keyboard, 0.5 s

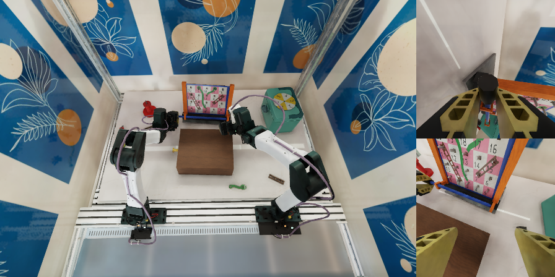R 109 808 550, -25 66 71, 94 -1 33, 89. L -183 899 658, 32 50 80, 5 -86 51, 22. Camera 973, -1 87 50, 100 1 0

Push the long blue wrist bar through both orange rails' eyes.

L> d9 s1 x22
